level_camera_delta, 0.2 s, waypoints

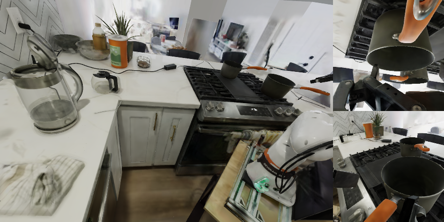R 990 240 787, -34 68 65, -86 6 -51, 88. Camera 467, 10 62 78, 99 -15 0

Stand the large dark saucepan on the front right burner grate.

R507477483485501497499
